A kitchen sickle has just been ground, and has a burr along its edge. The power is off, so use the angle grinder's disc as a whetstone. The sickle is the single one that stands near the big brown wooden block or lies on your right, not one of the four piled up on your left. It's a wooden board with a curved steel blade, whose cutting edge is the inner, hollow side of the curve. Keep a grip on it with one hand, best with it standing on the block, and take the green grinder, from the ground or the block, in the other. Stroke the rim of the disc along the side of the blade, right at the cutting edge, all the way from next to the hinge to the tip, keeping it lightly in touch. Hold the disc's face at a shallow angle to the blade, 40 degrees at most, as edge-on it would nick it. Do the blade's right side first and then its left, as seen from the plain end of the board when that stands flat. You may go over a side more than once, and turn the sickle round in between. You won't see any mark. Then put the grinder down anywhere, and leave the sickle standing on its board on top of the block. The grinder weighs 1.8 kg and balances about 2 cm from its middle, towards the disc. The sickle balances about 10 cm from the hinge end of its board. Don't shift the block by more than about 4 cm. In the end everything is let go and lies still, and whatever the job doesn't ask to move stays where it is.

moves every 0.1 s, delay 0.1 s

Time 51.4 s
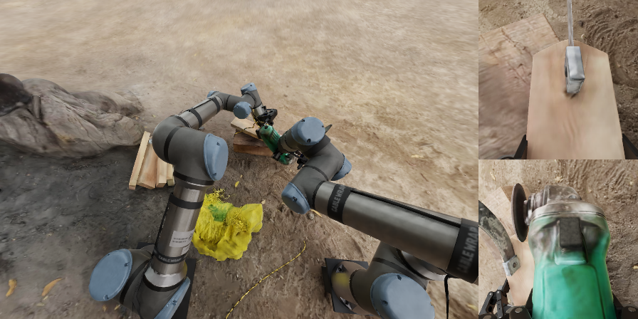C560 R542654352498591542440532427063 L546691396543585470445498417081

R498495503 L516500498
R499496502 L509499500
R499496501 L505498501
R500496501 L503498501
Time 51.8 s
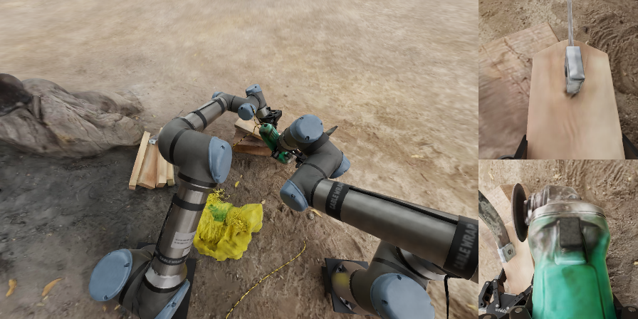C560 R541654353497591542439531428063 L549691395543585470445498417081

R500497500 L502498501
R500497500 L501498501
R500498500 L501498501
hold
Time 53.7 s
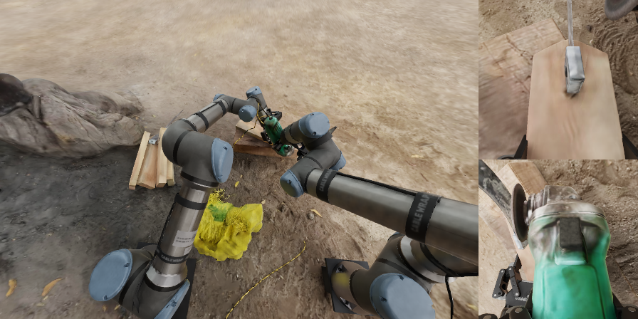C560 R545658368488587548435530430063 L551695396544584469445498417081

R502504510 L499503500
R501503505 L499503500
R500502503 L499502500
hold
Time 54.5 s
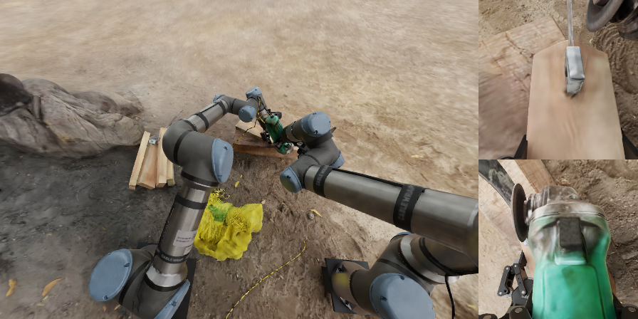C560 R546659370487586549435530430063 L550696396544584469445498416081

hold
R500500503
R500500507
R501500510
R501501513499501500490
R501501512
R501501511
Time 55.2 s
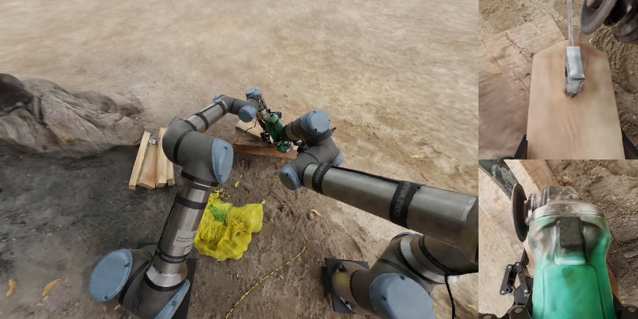C560 R546659373487586548435529430063 L550696396544584469445498416081

R500501508
R500501505
R502500502
R503500500
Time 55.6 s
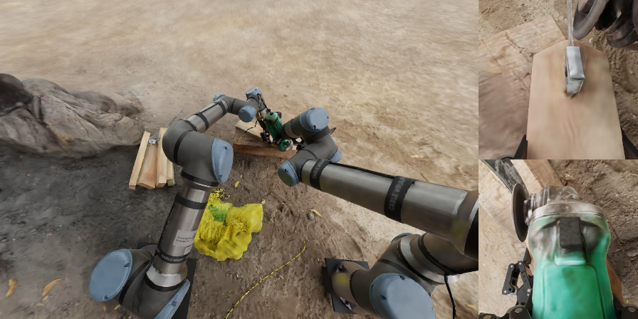C560 R545659375487587548435529430063 L550696396544584469445498416081

R507499497
R511499495
R516497493
R520495491
R523493490500501499490
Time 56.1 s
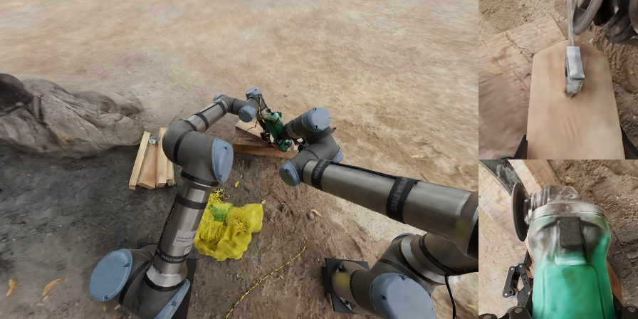C560 R548659373487587548435529430063 L550696396544584469445498416081

R525492489
R526490488
R527489488
R526487488499501499490
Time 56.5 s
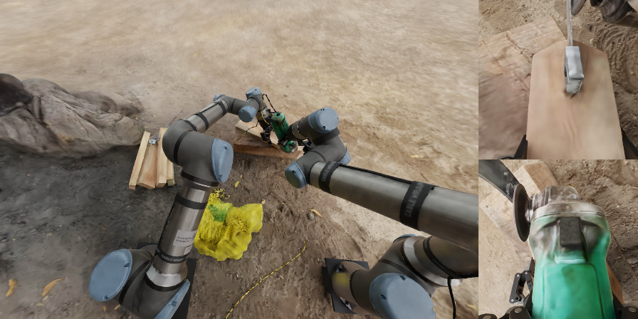C560 R553657371487587548435529430063 L550696396544584469445498416081

R526486489
R525485489
R524484489
R524483490
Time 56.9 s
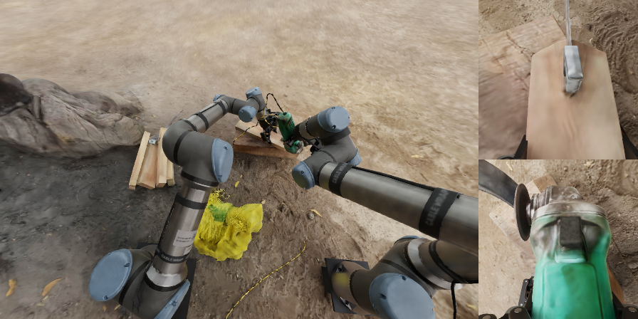C560 R559654368488587547434529430063 L550696396544584469445498416081

R523482490500501499490
R522481491
R521480491
R521479492499501499490
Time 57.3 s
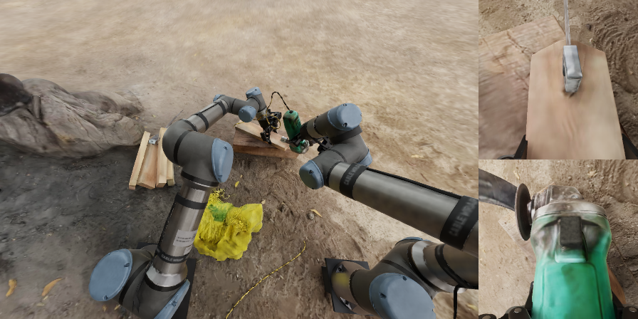C560 R564649366489588547434529430064 L550696396544584469445498416081

R520478493
R519477493
R517475494499501500490
R517474495
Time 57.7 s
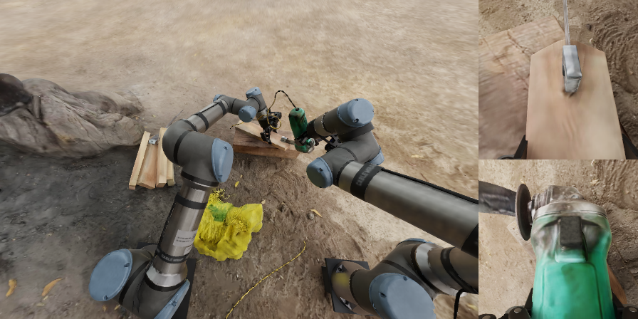C560 R568645365489588546434528431064 L550696396544584469445498416081

R516474495
R516474496500501500490
R516474496
R515473496500501499490
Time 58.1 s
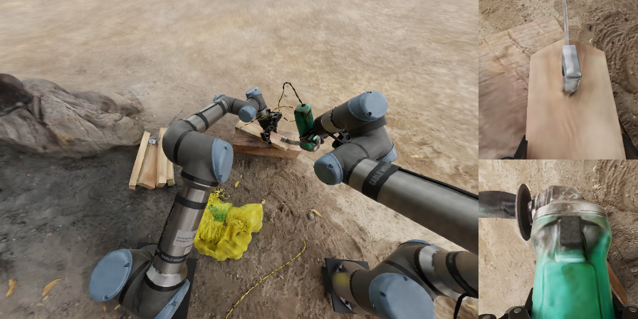C560 R572639363490588546433528431064 L550696396544584469445498416081

R515473497
R515473497499501499490
R514473497
R514473497
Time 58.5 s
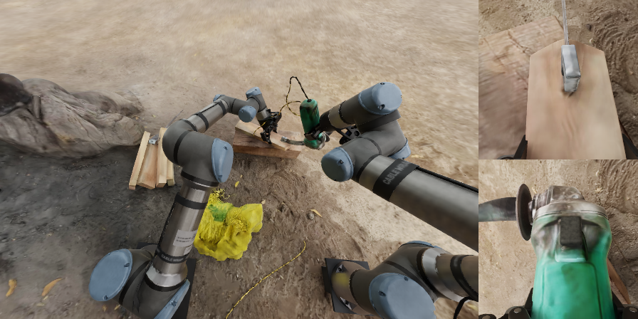C560 R575633363490589545433528431064 L550696396544584469445498416081

R514472497
R514472497500501500490
R514472498
R513472498499501500490
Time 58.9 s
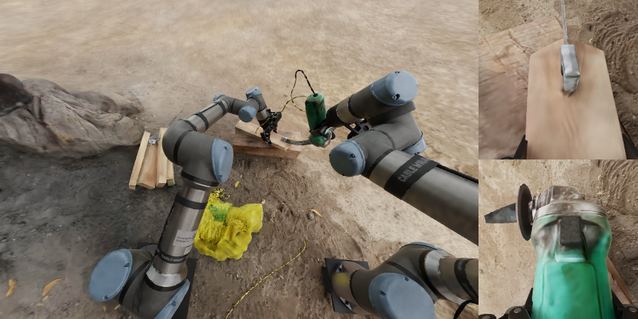C560 R579626362491589545433528431064 L550696396544584469445498416081

R513472498
R513472498
R513472498499501499490
R513472498
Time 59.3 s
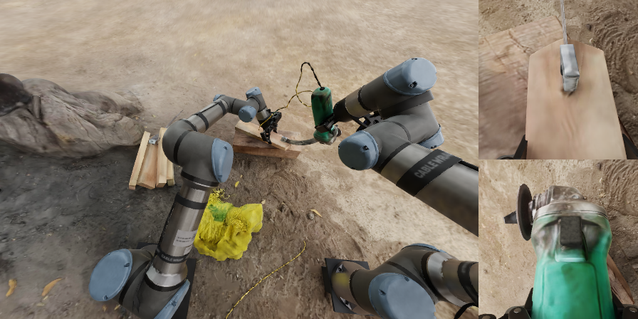C560 R582620362491589544432527432064 L550696396544584469445498416082

R513473498
R512475498
R511478498
R508482499
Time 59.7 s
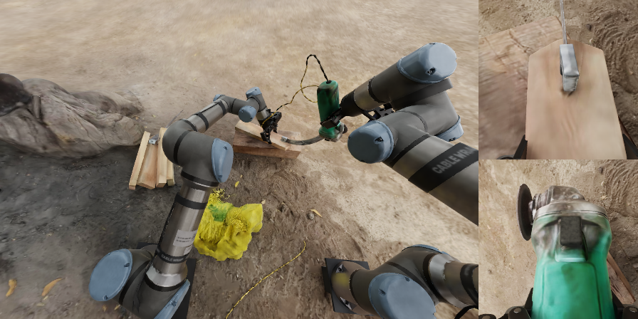C560 R584614361492590544432527432064 L550696396544584469445498416082

R506486499
R504490499
R503494499
R502496499
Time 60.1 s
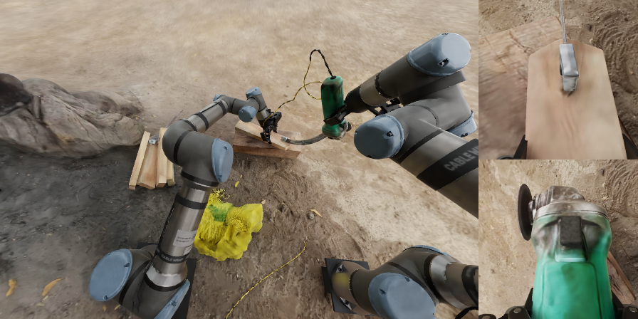C560 R585612361492590544432527432064 L550696396544584469445498416082

R502497499
R501498500
hold
hold
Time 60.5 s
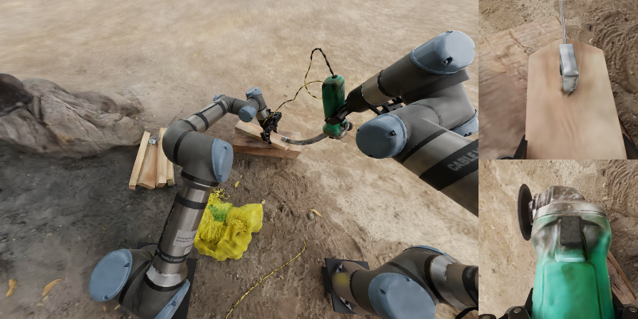C560 R586611361492590544432527432064 L550696396544584469445498416082

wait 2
R500497496
R499493493
R499488493499503501490
R499484493498505502490
R502478503495511505490
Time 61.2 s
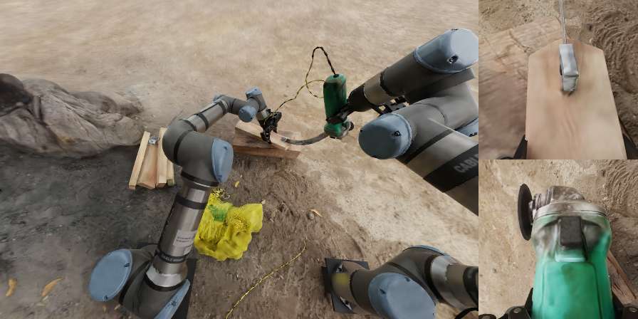C560 R586608360493590544431527433064 L550696396544584469445498416082

R504472513493516508490
R509464525490524512490
R512459535488530515490
R515458543485538517490
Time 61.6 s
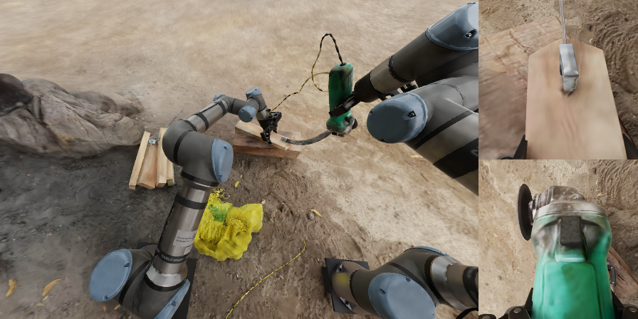C560 R588600365492592539418516445064 L550696396544584469445498416082

R517460548483543519490
R518472550481549519490
R519483551479554518490
R518503548477558517490 L499501500501501499490
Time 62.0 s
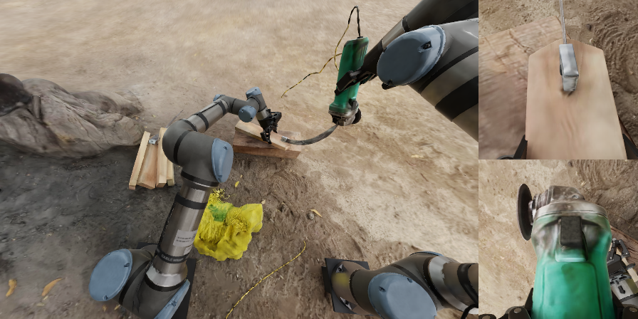C560 R592591377491595528402496480063 L550696396544584469445498416082

R518520545476560515490 L499501500501502498490
R516537540475561513490 L498501500501503498490
R515549537475561511490 L498501499501503498490
R514558533475560510490 L498501499501503498490
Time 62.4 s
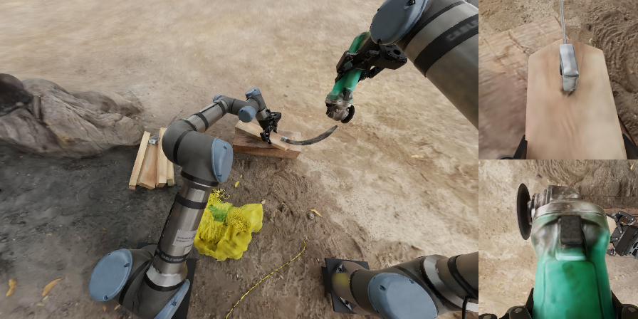C560 R596596386490598516404486525063 L550696396545584469444500417082

R513563530474560509490 L498500499501503498490
R513569526475559508490 L498500499501503498490
R513572523475559508490
R513577519475557506490
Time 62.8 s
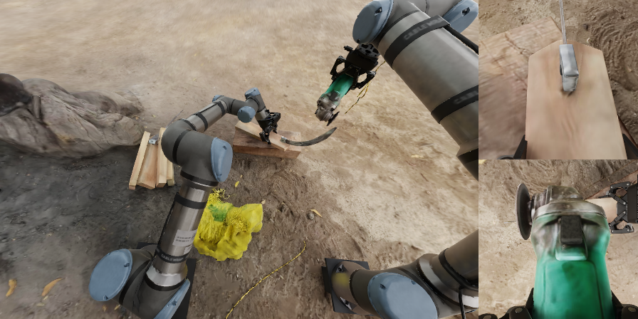C560 R600611394487599501430490570063 L550696396545583469442501419082

R514580516475556505490
R514585513476553503490
R514588510476551502490
R514593507477548501490
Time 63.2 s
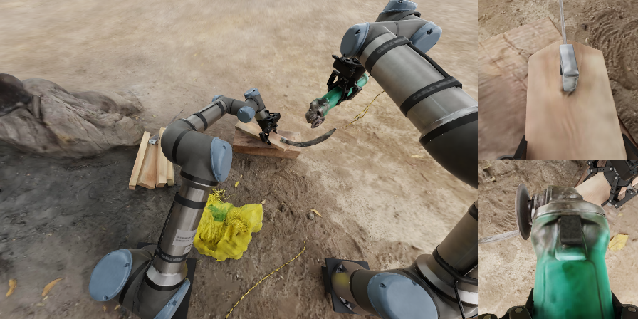C560 R603630398481598489469505595063 L550696396546583468441502419082

R514595505477546500490
R512595502479541499490
R511594500480537498490
R503584495484529498490
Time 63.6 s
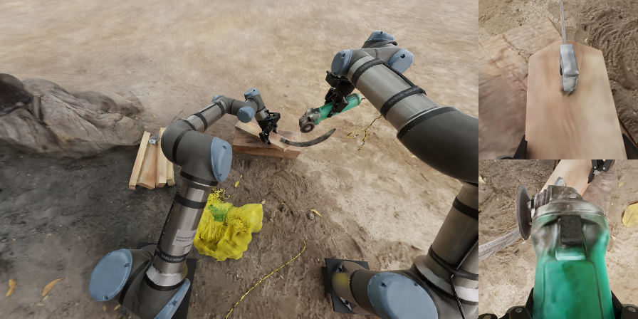C560 R607654399475595480508523597063 L550696396546583468441502419082

R496575491487522498490
R490559489491514499490
R487545489494508499490
R489530491496504500490
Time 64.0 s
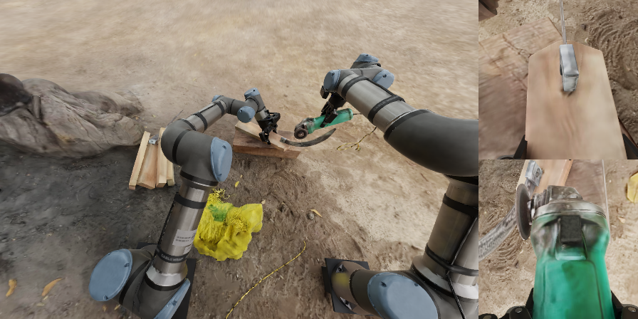C560 R607668398474593476522530593063 L550696396546583468441501419082

R491519493498502500490
R494512495
R495507496
R496505497
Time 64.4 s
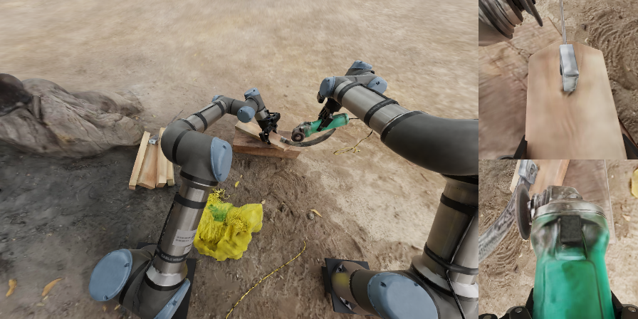C560 R605671397474593476524531592063 L550696396546583468441502419082

R497503497
R497502497
R498502498
R499501499
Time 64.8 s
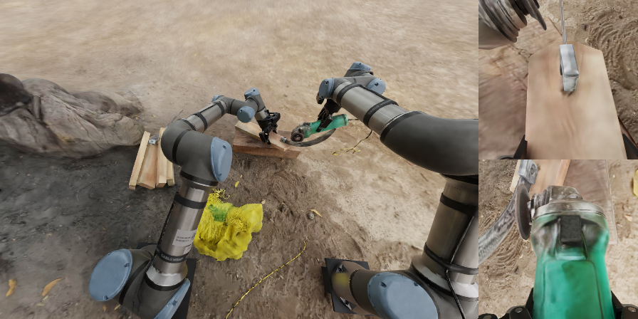C560 R605672396473593475524531592063 L550696396546583468441502419082

hold
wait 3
R497499498
R494497496502500499490
R491496494503500499490
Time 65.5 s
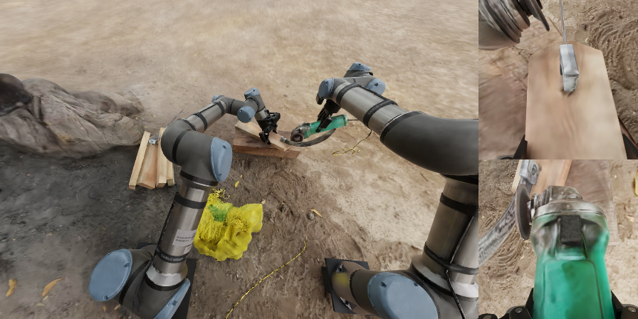C560 R604672396473593475524532592063 L550696396546583468441502419082

R489495493504500498490
R490494494504500498490
R491495494503500498490
R494496496
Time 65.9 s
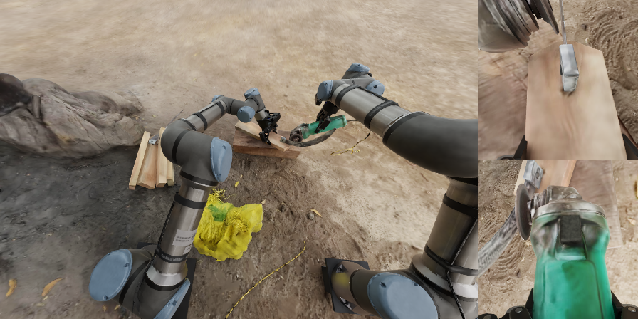C560 R602671394475594478524529593063 L550696396546583468441502419082

R496497497
R499497498
R500498497
R504498495
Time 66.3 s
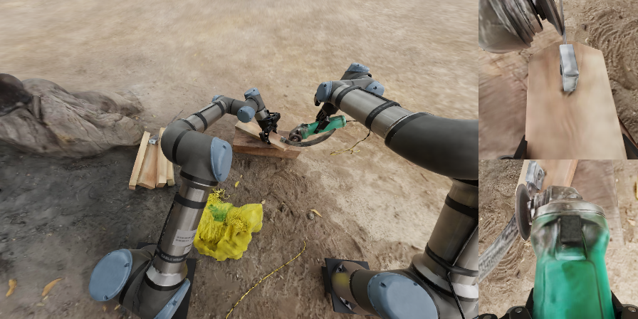C560 R601671394475594478524528593063 L550696396546583468441502419082

R507497493501500501490
R512496490
R516495488
R519494486
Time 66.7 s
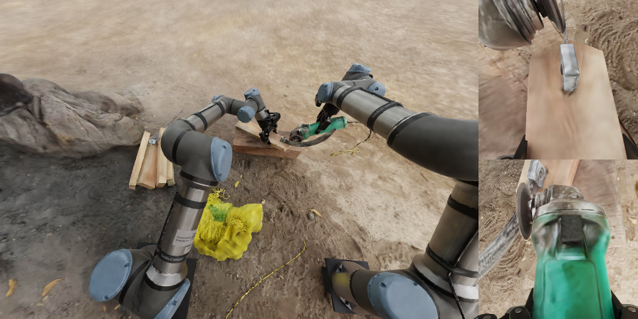C560 R603671392475594479524528593063 L550696396546583468441502419081

R521493485501500502490
R522491485
R523490484
R522489485
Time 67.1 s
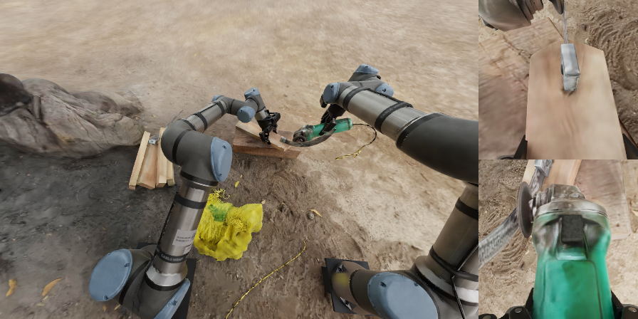C560 R608669388473594479524527593063 L550696396546583468441502419081

R522488484501501501490
R522486485
R521485485501501502490
R520483485
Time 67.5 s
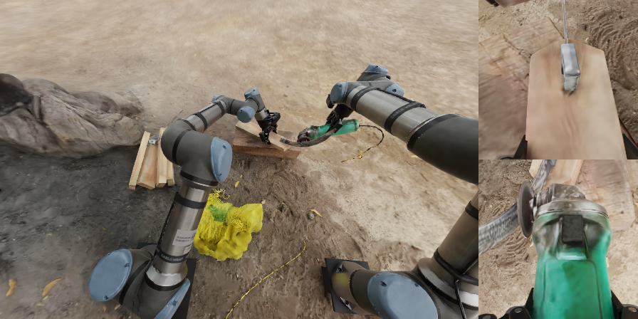C560 R613666384472594480524527593063 L550696396546583468441502419081

R520482486
R519481486
R518480486501500502490
R517479487
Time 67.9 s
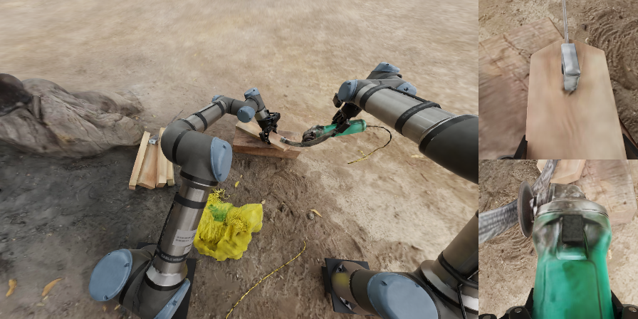C560 R617663382471594480524527593063 L550696396546583468441502419081

R517478487
R516477488
R515477488501500502490
R514476488
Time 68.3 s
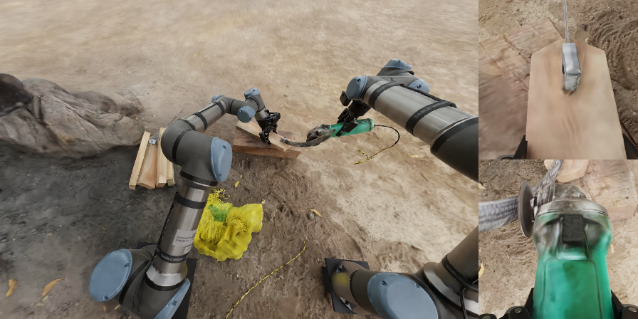C560 R622657378470593481524527593063 L550696396546583468441502419081

R514475489
R513475489
R513474490501500502490
R512473491
